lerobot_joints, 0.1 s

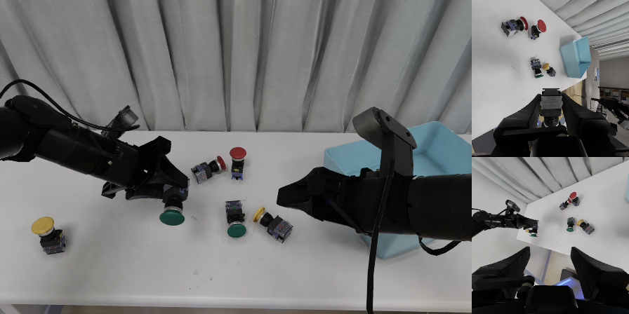R joints 13 64 -43 53 40 -20, 259 -120 249, 50 64 -58, 22 -74 -63, 74. L joints -12 102 -69 -57 55 21, 358 71 178, 17 -72 -67, -11 -69 71, 34. Camera -13 -28 569, 75 0 -67, -1 -100 0
{"right_j1.pos": 13.3, "right_j2.pos": 64.2, "right_j3.pos": -42.9, "right_j4.pos": 52.9, "right_j5.pos": 40.4, "right_j6.pos": -20.4, "right_grip.pos": 74, "left_j1.pos": -11.8, "left_j2.pos": 102.4, "left_j3.pos": -69.4, "left_j4.pos": -57.0, "left_j5.pos": 54.9, "left_j6.pos": 20.7, "left_grip.pos": 34}

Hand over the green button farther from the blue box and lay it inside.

{"right_j1.pos": 12.6, "right_j2.pos": 76.8, "right_j3.pos": -51.4, "right_j4.pos": 66.0, "right_j5.pos": 53.8, "right_j6.pos": -25.7, "right_grip.pos": 68, "left_j1.pos": -15.5, "left_j2.pos": 96.9, "left_j3.pos": -59.3, "left_j4.pos": -83.2, "left_j5.pos": 48.0, "left_j6.pos": 29.5, "left_grip.pos": 0}
